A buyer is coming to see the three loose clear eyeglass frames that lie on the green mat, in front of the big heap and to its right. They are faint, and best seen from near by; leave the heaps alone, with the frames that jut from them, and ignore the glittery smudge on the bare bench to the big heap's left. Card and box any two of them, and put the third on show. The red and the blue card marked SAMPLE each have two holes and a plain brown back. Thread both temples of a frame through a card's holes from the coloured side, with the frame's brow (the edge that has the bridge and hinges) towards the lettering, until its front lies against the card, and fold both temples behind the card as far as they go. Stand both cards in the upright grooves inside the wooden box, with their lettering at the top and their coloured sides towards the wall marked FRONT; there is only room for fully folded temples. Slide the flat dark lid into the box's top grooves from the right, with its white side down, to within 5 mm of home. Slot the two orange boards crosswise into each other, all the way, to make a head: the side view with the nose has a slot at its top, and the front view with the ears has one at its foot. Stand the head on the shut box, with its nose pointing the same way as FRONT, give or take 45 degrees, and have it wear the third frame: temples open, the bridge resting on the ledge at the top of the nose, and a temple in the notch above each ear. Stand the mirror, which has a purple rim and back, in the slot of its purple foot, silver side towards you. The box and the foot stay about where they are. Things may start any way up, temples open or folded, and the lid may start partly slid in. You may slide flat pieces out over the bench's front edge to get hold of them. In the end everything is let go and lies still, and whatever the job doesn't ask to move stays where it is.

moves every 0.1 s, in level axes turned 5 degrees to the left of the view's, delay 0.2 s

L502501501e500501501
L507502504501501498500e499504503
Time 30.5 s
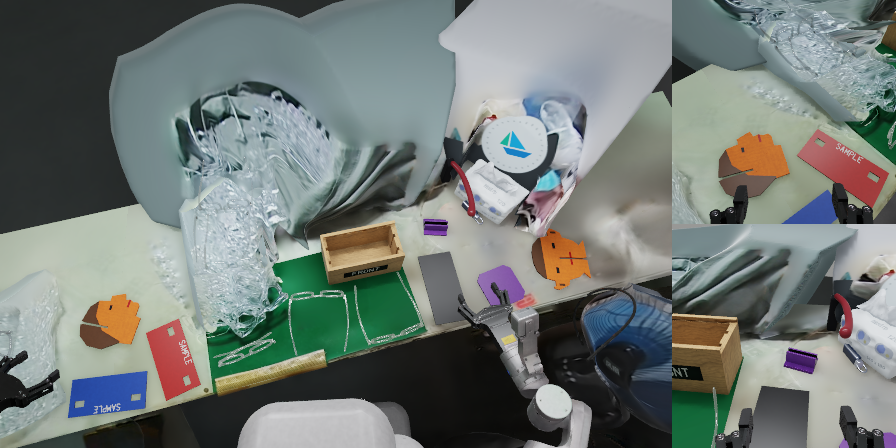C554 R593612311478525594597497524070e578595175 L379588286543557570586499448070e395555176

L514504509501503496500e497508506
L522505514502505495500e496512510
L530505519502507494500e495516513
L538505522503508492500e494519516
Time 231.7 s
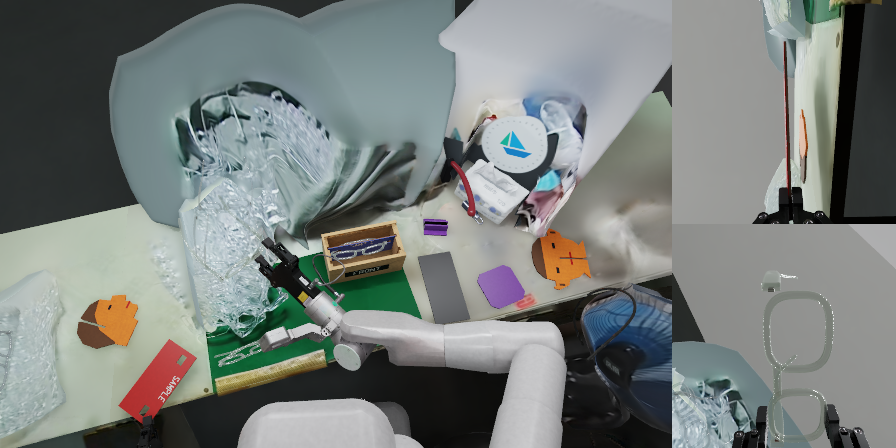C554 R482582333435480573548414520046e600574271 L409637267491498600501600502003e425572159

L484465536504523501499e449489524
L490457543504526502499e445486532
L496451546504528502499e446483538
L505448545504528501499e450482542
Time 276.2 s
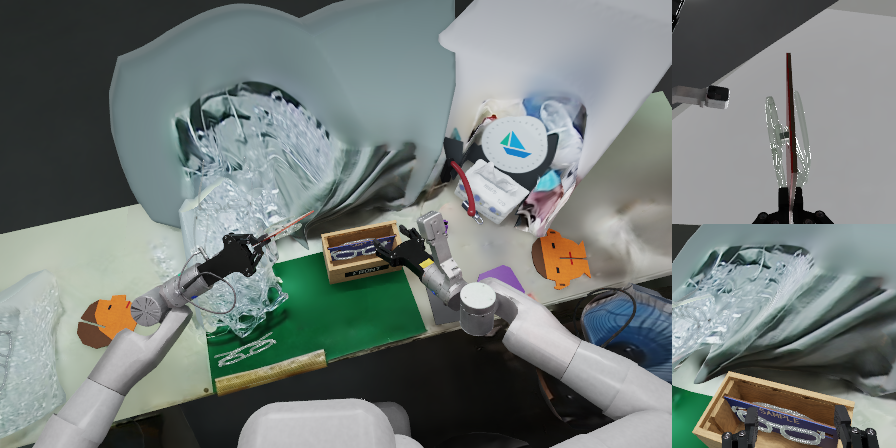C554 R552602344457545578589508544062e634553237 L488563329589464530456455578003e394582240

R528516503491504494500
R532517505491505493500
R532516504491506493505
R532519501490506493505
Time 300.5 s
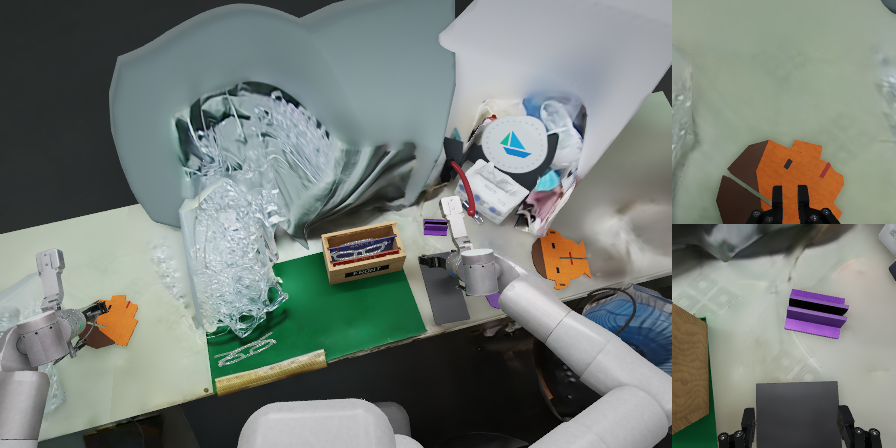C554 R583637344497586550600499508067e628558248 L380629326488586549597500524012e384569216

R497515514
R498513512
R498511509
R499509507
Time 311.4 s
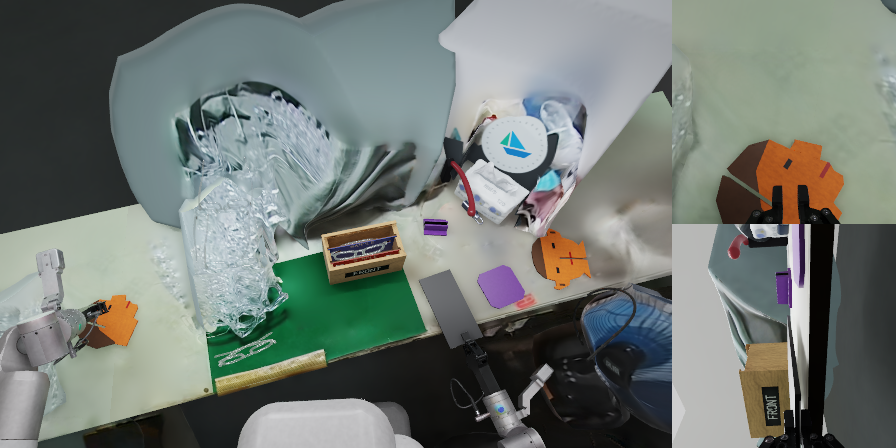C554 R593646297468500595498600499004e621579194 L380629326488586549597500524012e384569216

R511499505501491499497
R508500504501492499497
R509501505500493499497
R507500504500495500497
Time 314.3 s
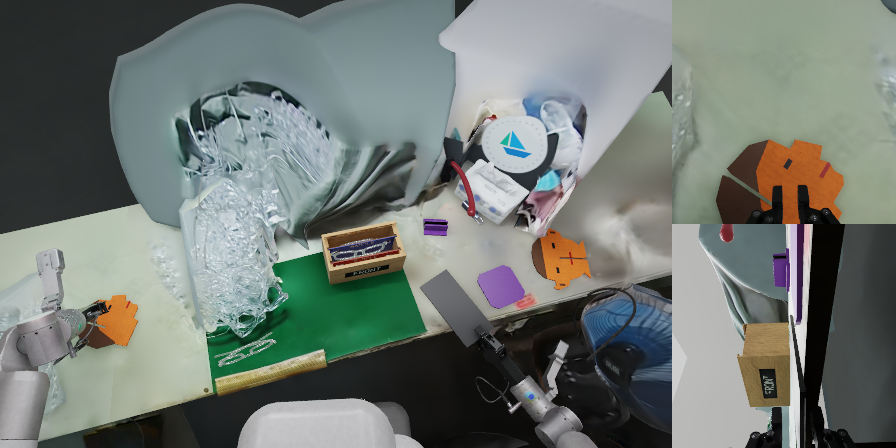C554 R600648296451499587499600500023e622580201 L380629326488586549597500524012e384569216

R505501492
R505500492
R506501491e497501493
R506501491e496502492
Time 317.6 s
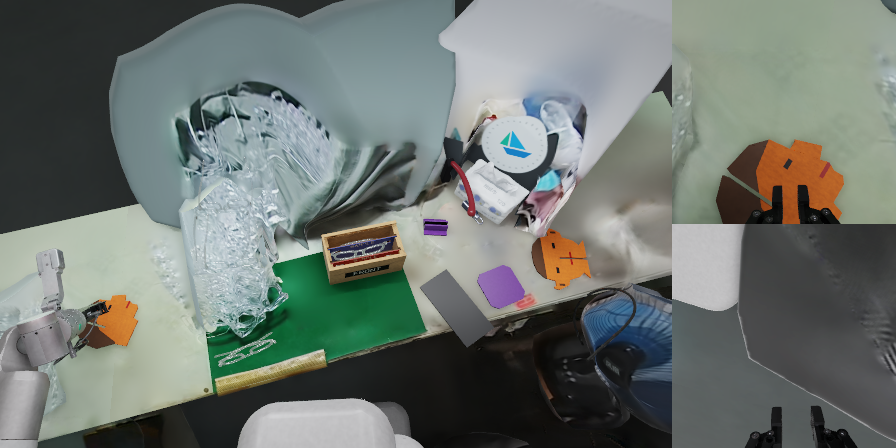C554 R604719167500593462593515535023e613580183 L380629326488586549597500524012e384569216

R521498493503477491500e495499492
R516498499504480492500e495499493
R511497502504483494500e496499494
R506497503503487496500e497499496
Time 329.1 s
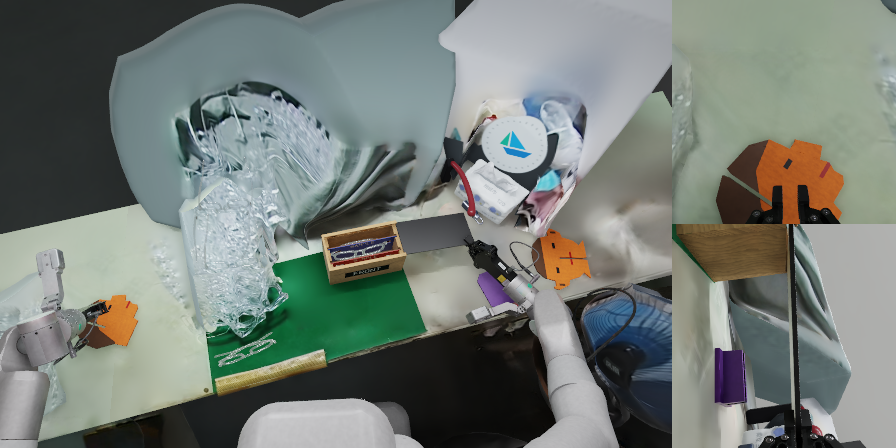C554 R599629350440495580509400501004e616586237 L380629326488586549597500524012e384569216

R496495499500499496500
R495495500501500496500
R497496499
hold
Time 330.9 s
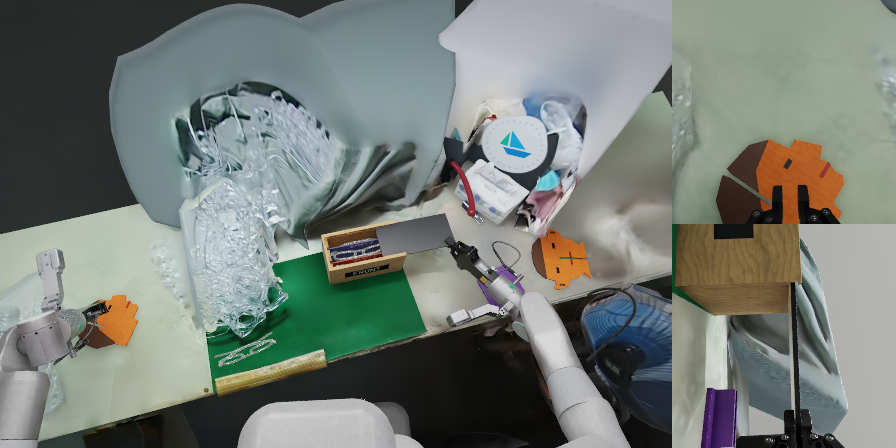C554 R586626348440499580501400500004e620585229 L380629326488586549597500524012e384569216

R491500499
R491500499
R494500499
R497500499
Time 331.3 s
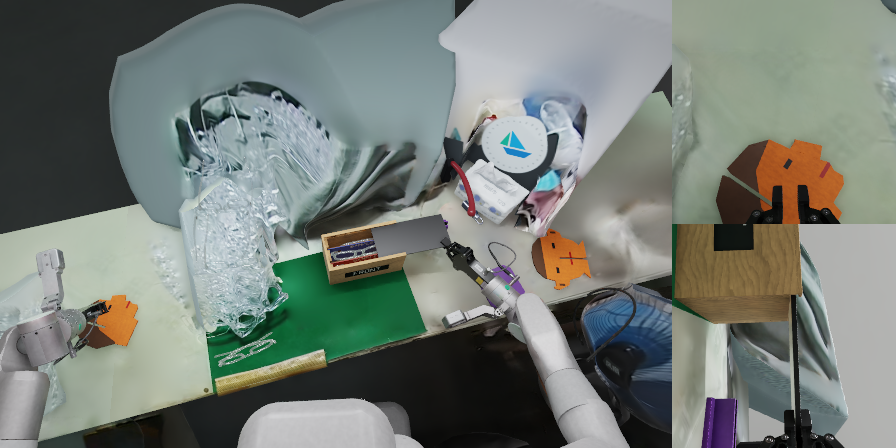C554 R583626348440499580501400500004e620585228 L380629326488586549597500524012e384569216

hold
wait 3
R499500500500499500514
R499500500500500500512
R500501501500500499508
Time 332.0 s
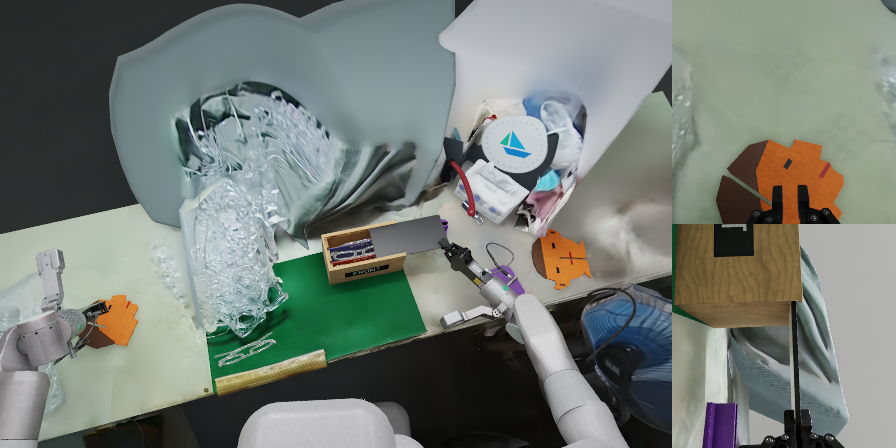C554 R582626348439499580502400500010e620586228 L380629326488586549597500524012e384569216

hold
hold
hold
R508500491
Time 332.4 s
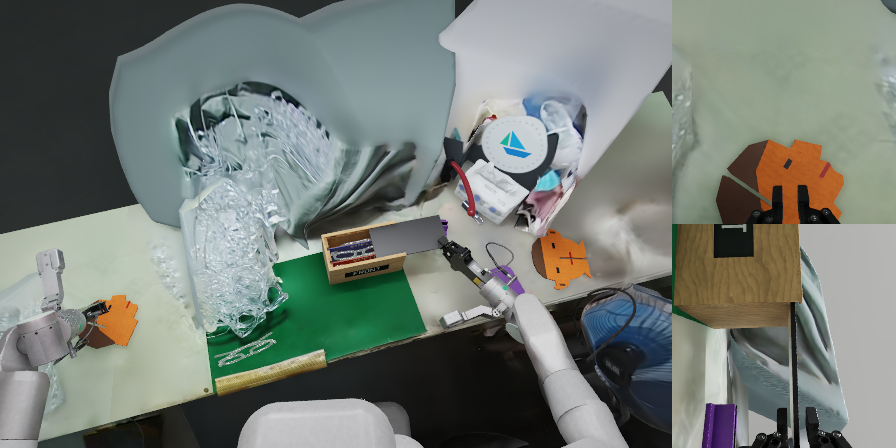C554 R582626348439499580501400500015e620585227 L380629326488586549597500524012e384569216

R516500482
R526502492499500500495
R530503507499500499495
R520500521501501499493
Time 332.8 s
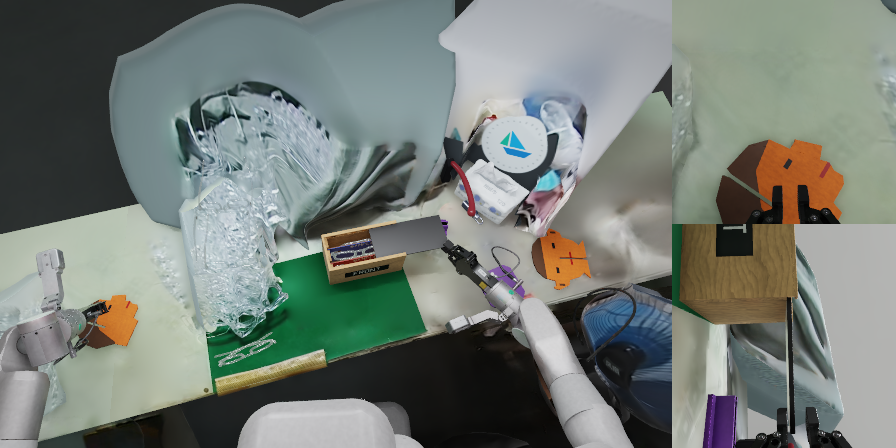C554 R589626344439500579502400501012e621584228 L380629326488586549597500524012e384569216

R505497527501501500495
R493497526501500500495
R490497524
R487498514
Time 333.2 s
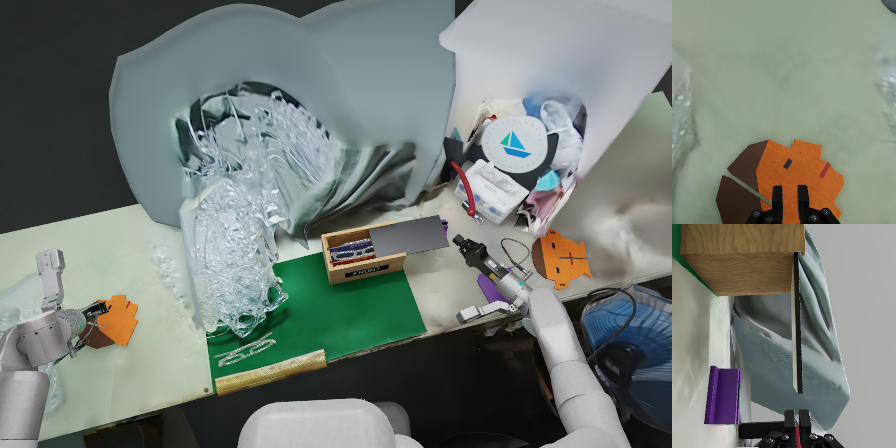C554 R592626352439500579501400500000e619585233 L380629326488586549597500524012e384569216

R485498504
R478499498
R472501495
R467501493
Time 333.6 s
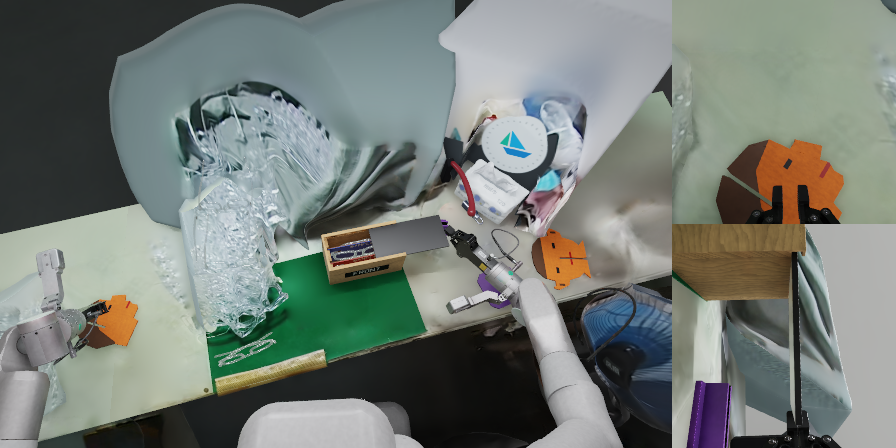C554 R586626356440500580500400500000e617587235 L380629326488586549597500524012e384569216

R467501494
R469501494
R473500495
R480500496
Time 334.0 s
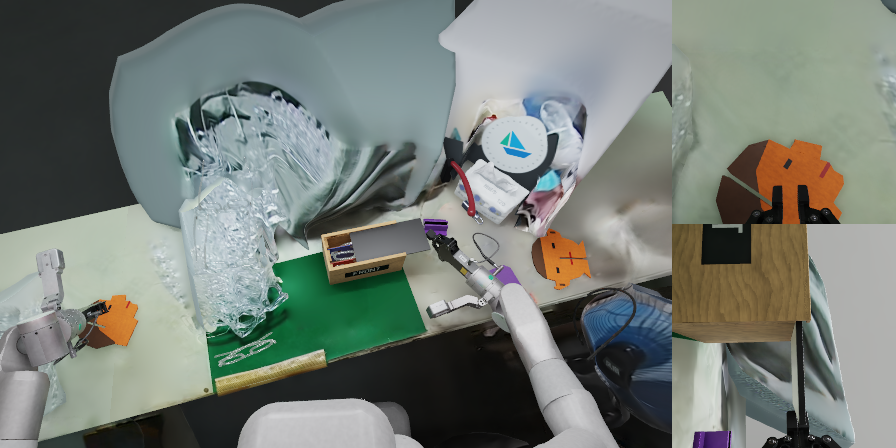C554 R572626354439500579500400500000e616589232 L380629326488586549597500524012e384569216

R484500496
R486501497
R487501497
R490501498
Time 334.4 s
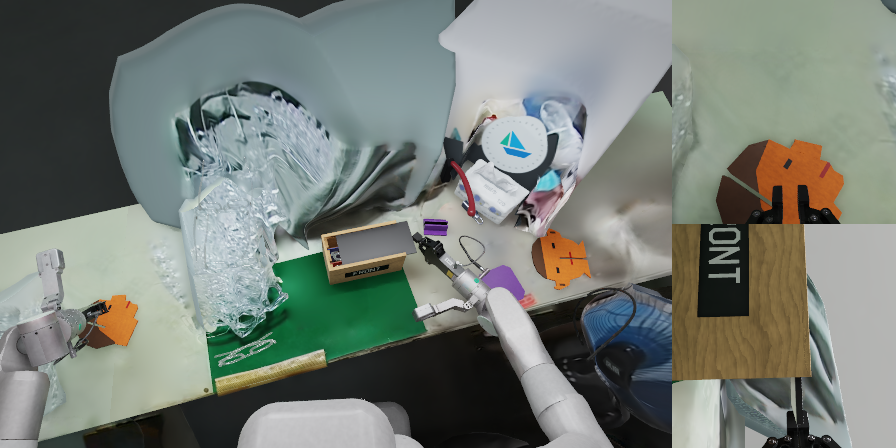C554 R566625353439499579500400499000e615590231 L380629326488586549597500524012e384569216

R492501498
R493502498
R494502498
R494502498
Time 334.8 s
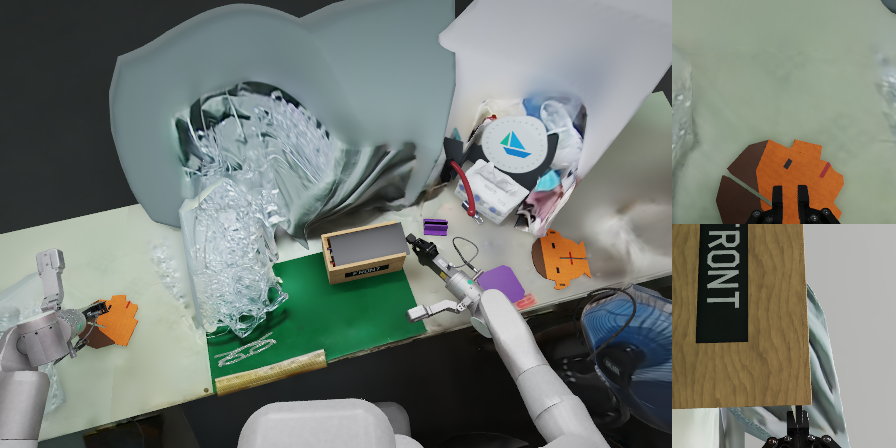C554 R563625353439499579501400499000e614591230 L380629326488586549597500524012e384569216

R493501498
R494501498
R496501499
R499502499
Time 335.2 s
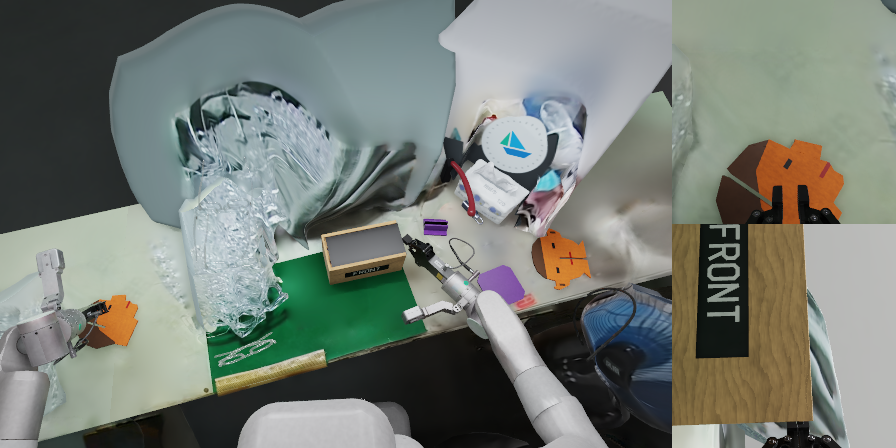C554 R561625352439499579501400500000e614591230 L380629326488586549597500524012e384569216

R499502499
R499502499
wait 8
R513496498
R527492495499501501500
R532492495497506505508
R527496493496510509508
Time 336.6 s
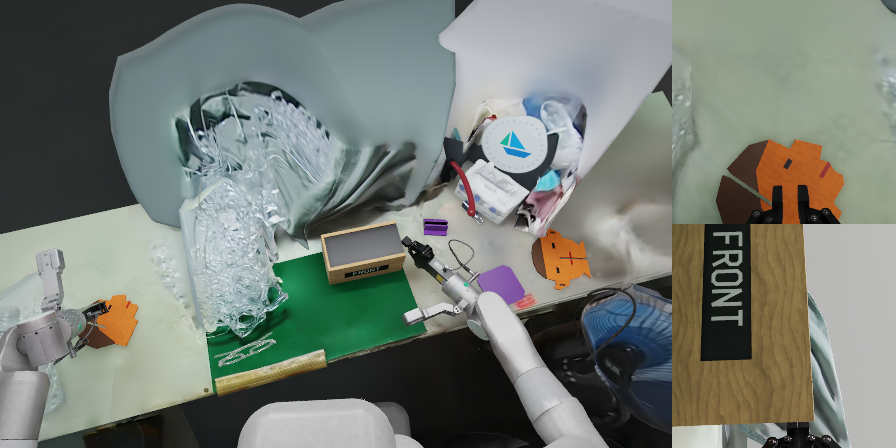C554 R566624351440499580503400501000e615591227 L380629326488586549597500524012e384569216

R519502490494511511510
R518504489493512513506
R518502489494512513509
R517503489493512513507
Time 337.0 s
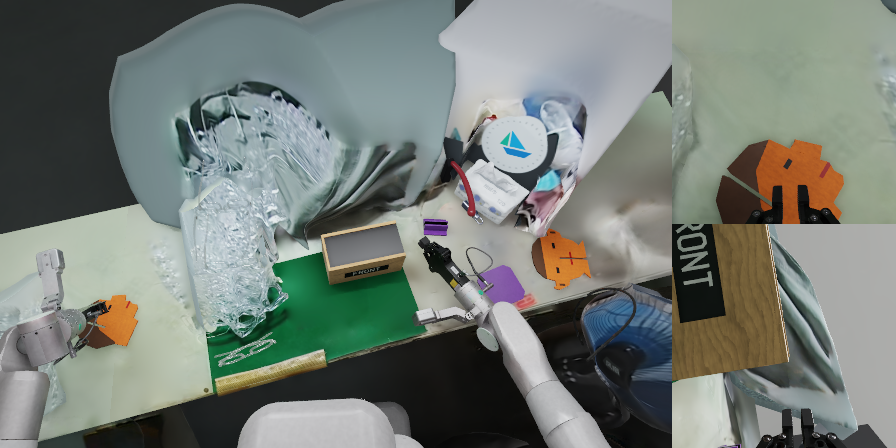C554 R574624347454497589521403508011e617590220 L380629326488586549597500524012e384569216

R517503490493513513510
R516503489494513513507
R516503489494512514510
R517503489493512514507
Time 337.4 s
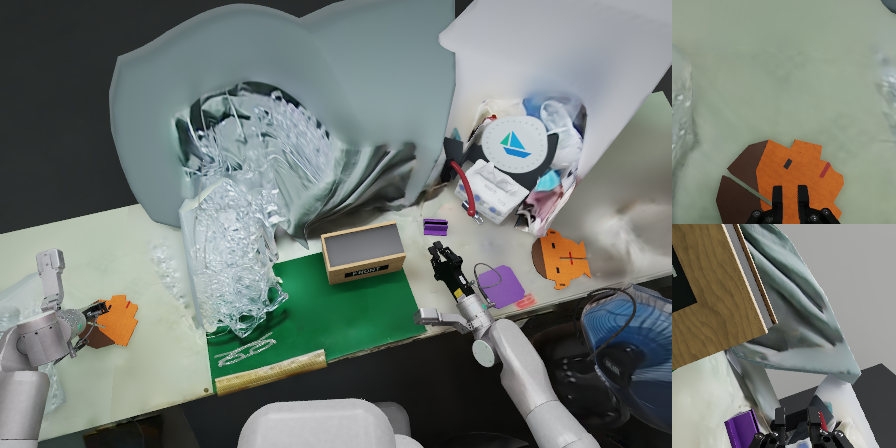C554 R580626344469498595539408511021e616590212 L380629326488586549597500524012e384569216

R517503490493512513510
R516502489494512513507
R516502489494513514510
R517502489493513514507
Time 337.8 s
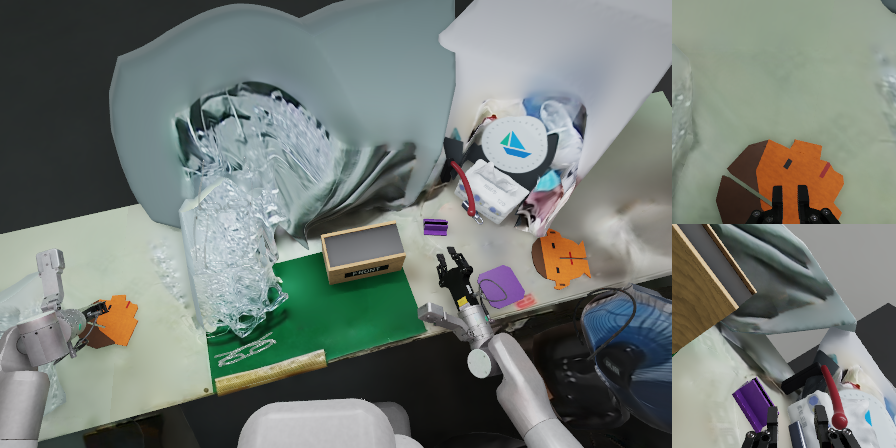C554 R587627339488504599560421511034e614591204 L380629326488586549597500524012e384569216

R516502490493512513510
R517502490494512513507
R517502490494513514510
R517502490494513514507
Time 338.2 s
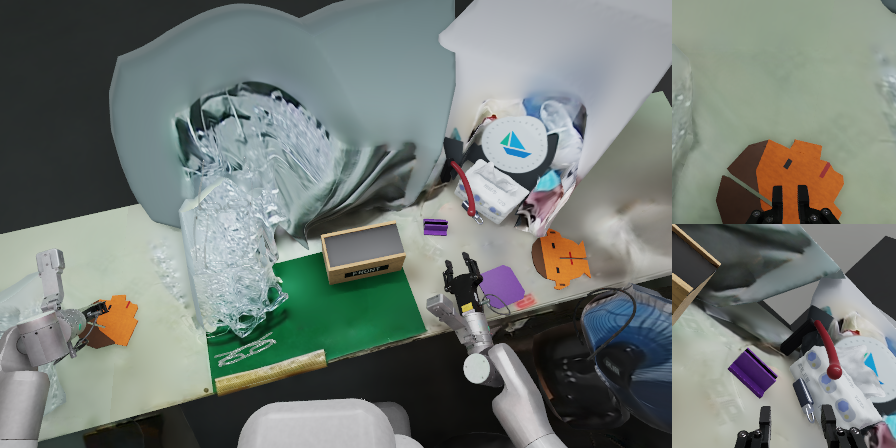C554 R594629335505514599576436506045e610592198 L380629326488586549597500524012e384569216

R516501490494512513509
R516501490494512513506
R516501490494513513509
R517501490494513514507
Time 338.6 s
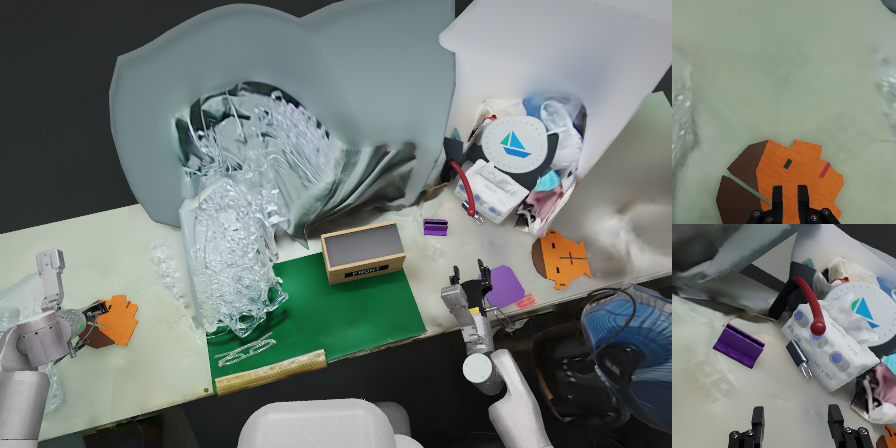C554 R600631331518526595588452496056e606594193 L380629326488586549597500524012e384569216

R517500490494513514507
R517500490494513513500
R517500491495512513500
R517500491495512514500
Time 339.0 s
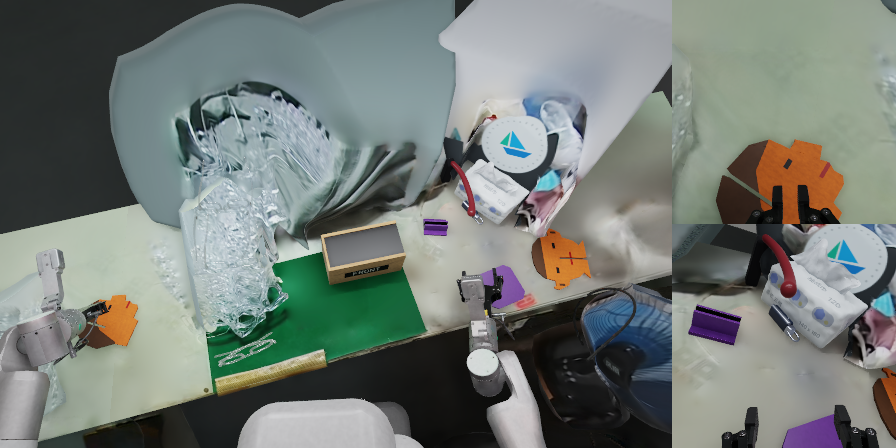C554 R606633326528540587594469484063e600596191 L380629326488586549597500524012e384569216

R518500490494513513500
R517498491494513513500
R516497494496512512500
R514496496497510510500
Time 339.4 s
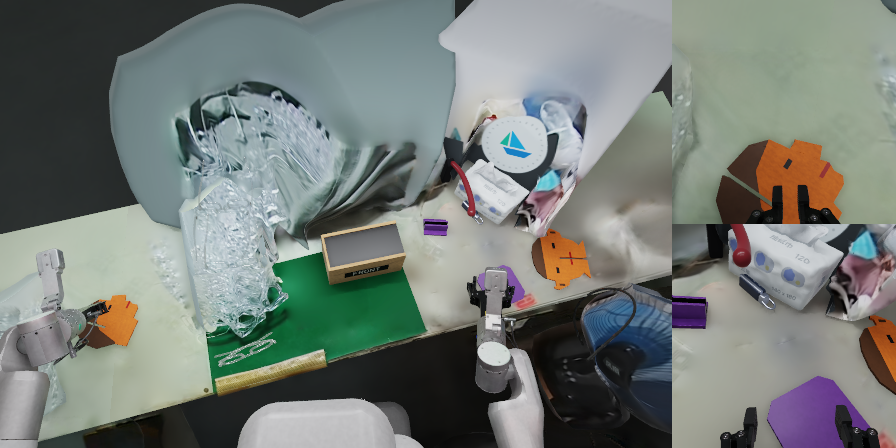C554 R612635321533554577594485470064e593600191 L380629326488586549597500524012e384569216

R511497496497508509500
R508496499499505505500
R507496500500504503500
R507499498498505505500
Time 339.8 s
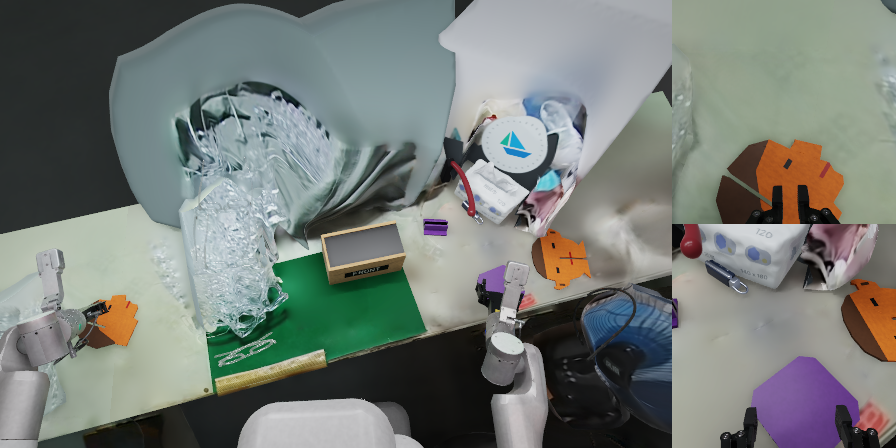C554 R615635319535561571592493461064e588603194 L380629326488586549597500524012e384569216

R508498497498506506500
R508497498499506505500
R508498498498505505500
R505498500499503503500e501502506
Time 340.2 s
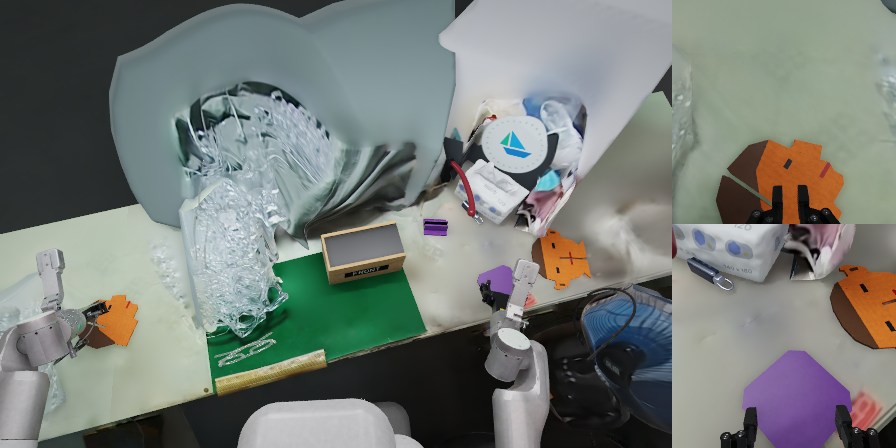C554 R617635318535565567590498456064e585605196 L380629326488586549597500524012e384569216

R504496502e505499502
R502497501
R502499500
R502499500
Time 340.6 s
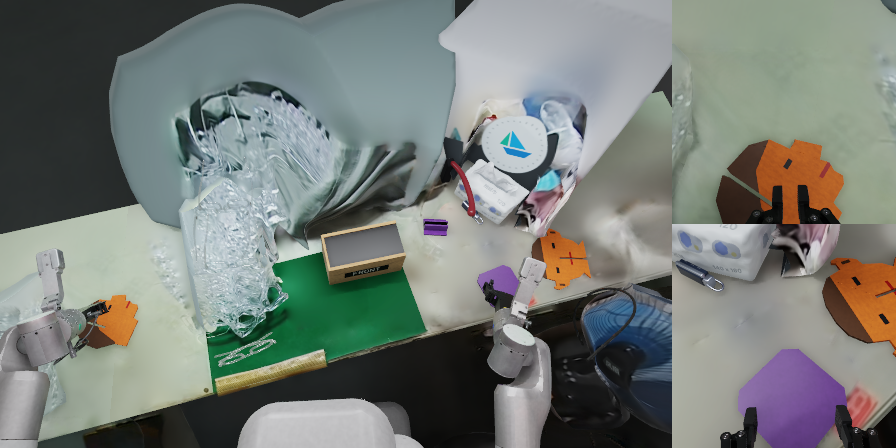C554 R618635317535567566588500453064e584605198 L380629326488586549597500524012e384569216

R502499500
R502499500
hold
hold
hold
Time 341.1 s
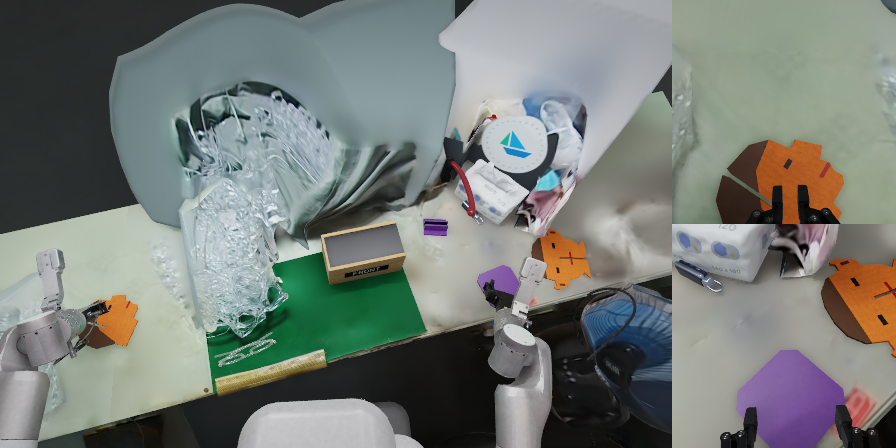C554 R619635317535567566588499453064e585605199 L380629326488586549597500524012e384569216

hold
R506506513
R512512525
R509507521
R509505521
R510508523
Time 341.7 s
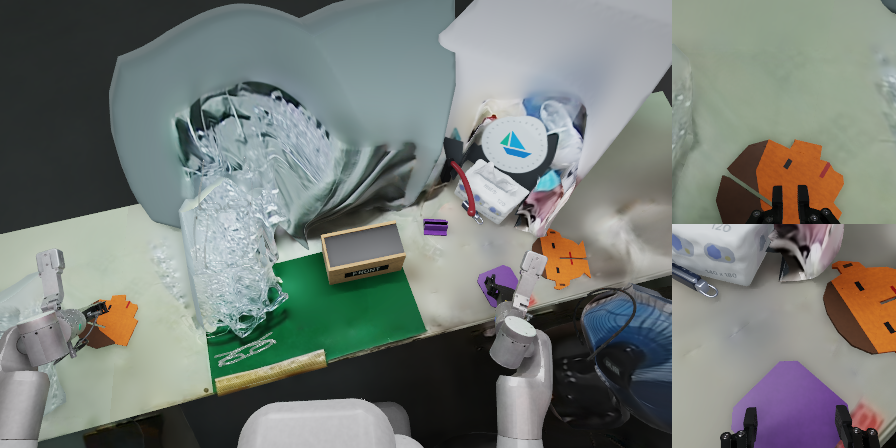C554 R622638323535567565588499453064e588606203 L380629326488586549597500524012e384569216

R510508521e514498518
R507507518e512497514
R507507514
R505506512
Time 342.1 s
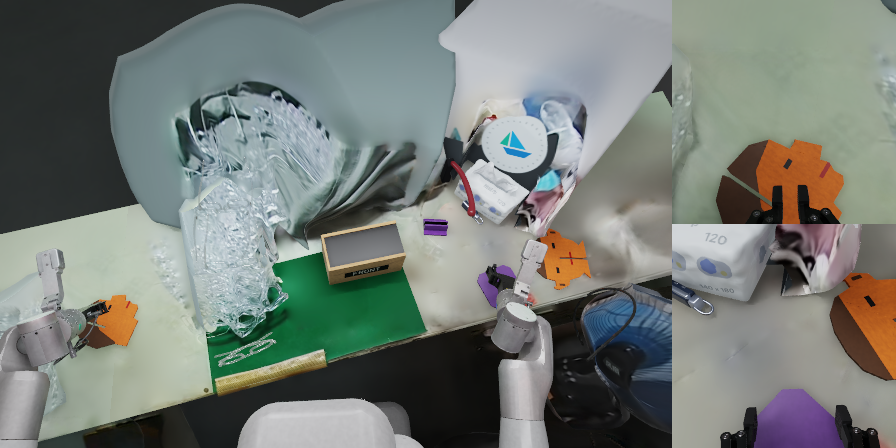C554 R626643331535567565588500453064e591606210 L380629326488586549597500524012e384569216

R504504510
R501505506
R500506503
R500507501
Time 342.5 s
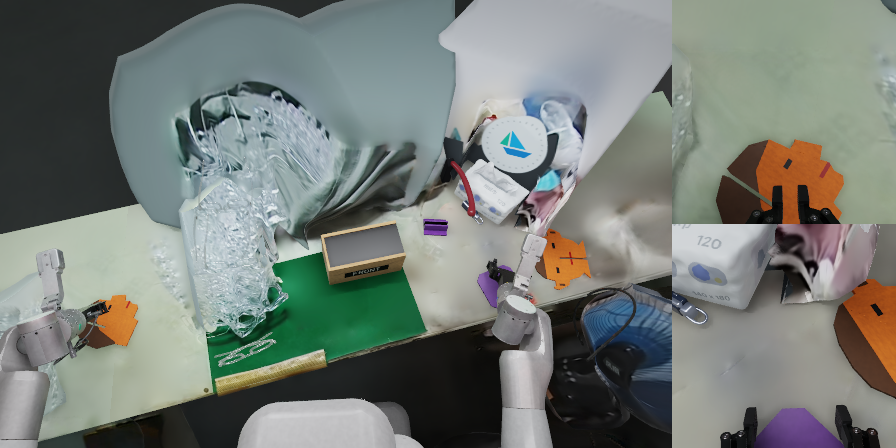C554 R627645334535567566588500453064e593605213 L380629326488586549597500524012e384569216

R500505501
R500505501
R499505501
R499503500
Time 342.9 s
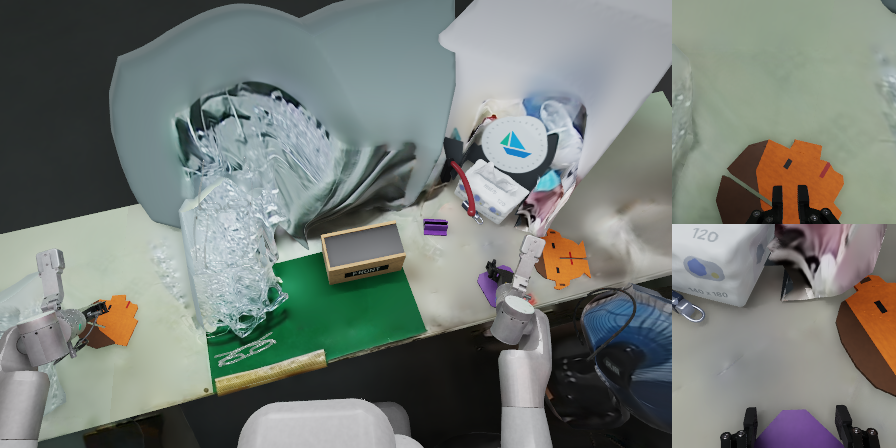C554 R627647334535567566588500453064e593605213 L380629326488586549597500524012e384569216

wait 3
R499501500
R499502500
R500502500
R500502500
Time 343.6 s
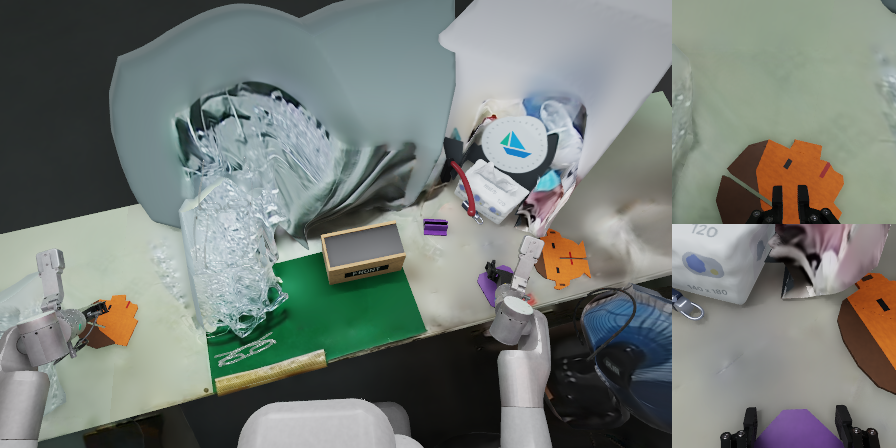C554 R627648335535567566588500453064e593605213 L380629326488586549597500524012e384569216

R500502500
R500502499
R500502499
R500502499
R500502499
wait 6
R498501496
R495501493
R492501486
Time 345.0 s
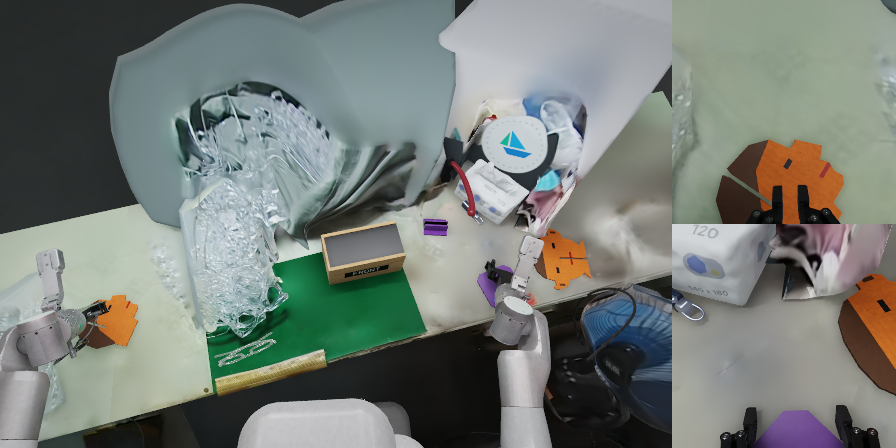C554 R627648334535566566588500453064e593605212 L380629326488586549597500524012e384569216

R489501480
R488501475
R487501473
R486501473
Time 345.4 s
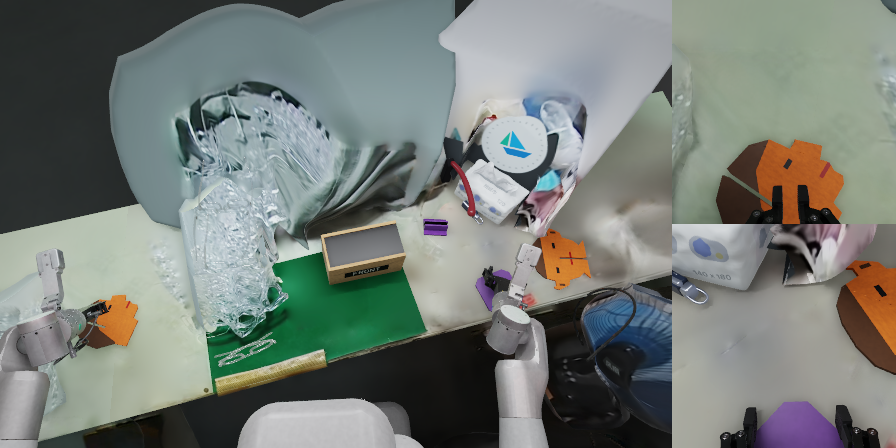C554 R623648328535567566588499453064e591605206 L380629326488586549597500524012e384569216

R486501472
R492493483500499500500
R499484494500498498500
R501483497503495493500
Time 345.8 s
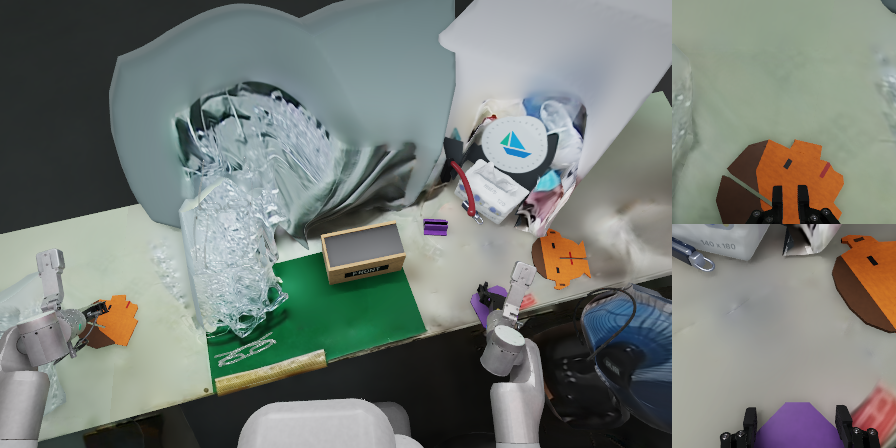C554 R618647318534567566589499454064e590603196 L380629326488586549597500524012e384569216

R501487494505492489500
R498497487503490487494
R498499485503490485494
R496499485504489485489
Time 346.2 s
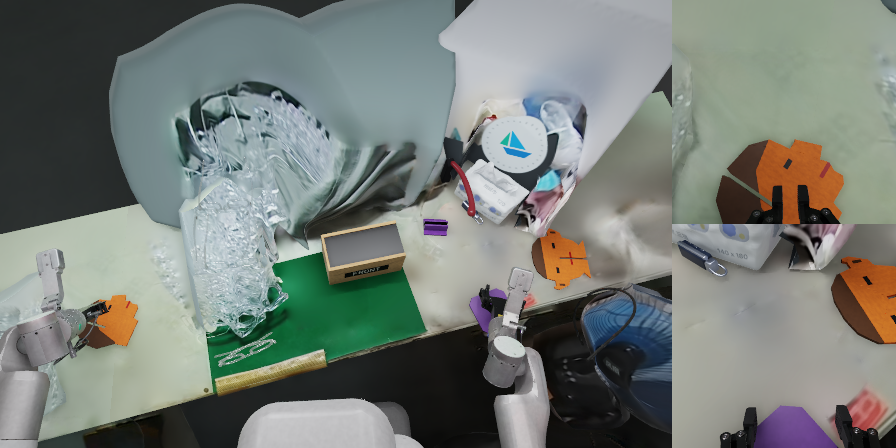C554 R619643317537559572592489462062e593599190 L380629326488586549597500524012e384569216

R495500485504489485492
R497501485503489485491
R497502485503489486495
R497500486503489486493
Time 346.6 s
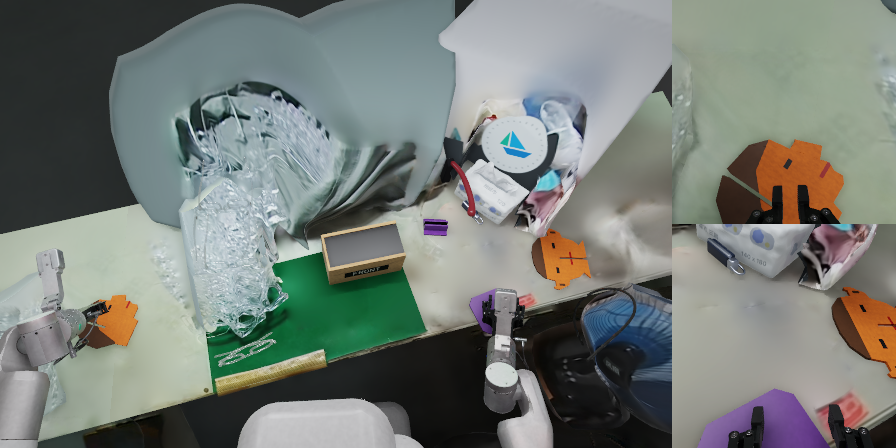C554 R617642311537545581592470475051e599591182 L380629326488586549597500524012e384569216

R496501486503489486495
R497500486504489485492
R498500485504490485495
R498501486503490486492
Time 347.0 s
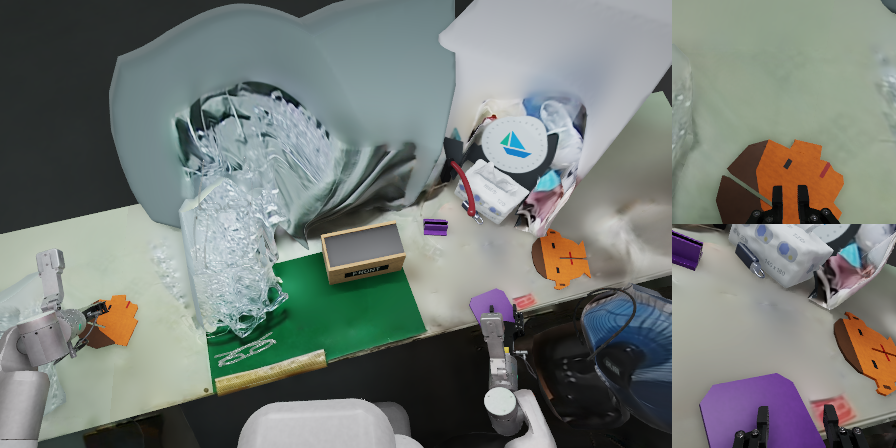C554 R616642306532533589587452487042e604584177 L380629326488586549597500524012e384569216

R497500487503489486495
R499499492502494492500
R499500493502495493495
R497497494504493491495
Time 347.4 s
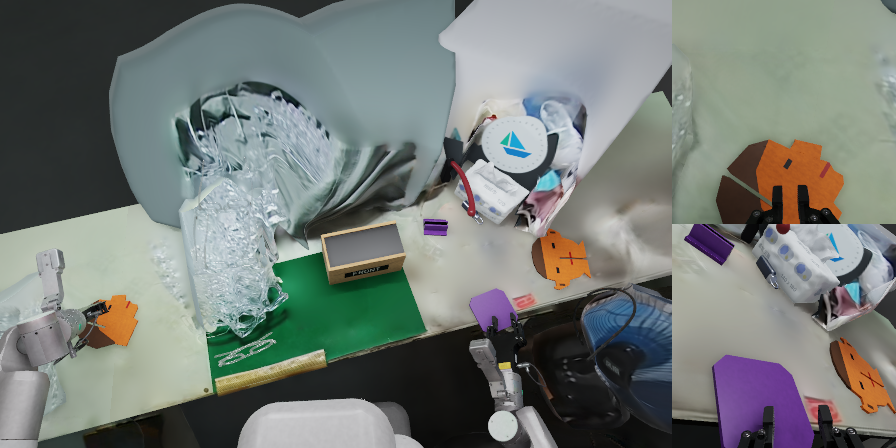C554 R616643301525524594578437496035e607580176 L380629326488586549597500524012e384569216

R498500492503493491500
R499499493502494492495
R498498494502494492495
R498498494503494492500
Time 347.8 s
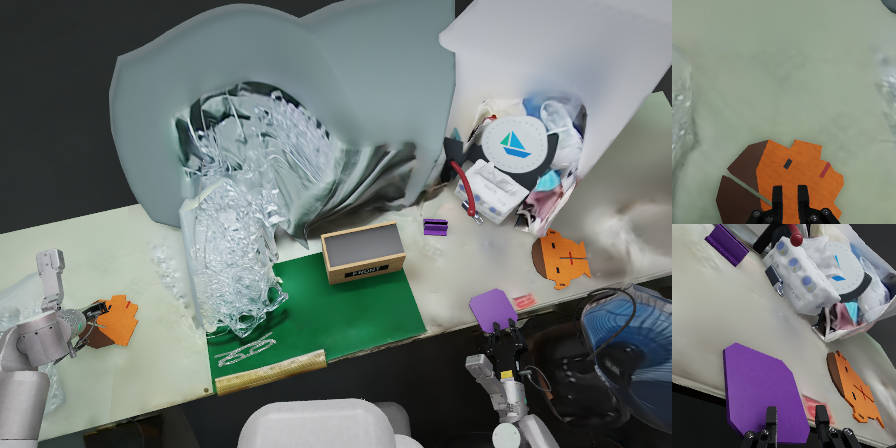C554 R615642298519518597569428500030e609578176 L380629326488586549597500524012e384569216

R499499494502495493500
R500499497501498497500
R499497501
R498496502
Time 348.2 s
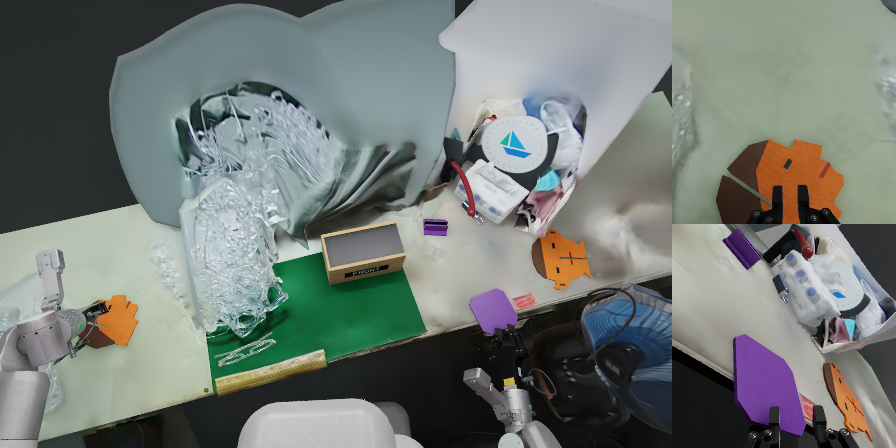C554 R614643296514514598562422502027e610576176 L380629326488586549597500524012e384569216

R499496502
R499497502
R499497502
R499497501
R500498501
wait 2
